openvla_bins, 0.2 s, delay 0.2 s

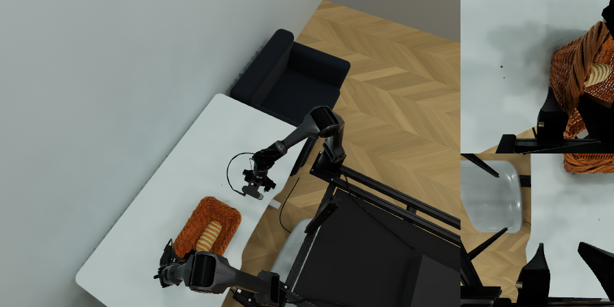R 121 142 1236, 2 49 87, -88 -41 25, 64. L -157 445 1154, 21 18 96, 46 -88 6, 36. Camera 1280, 0 -50 -86

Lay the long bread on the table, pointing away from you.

128 128 128 128 128 128 163 125 124 109 128 128 128 158
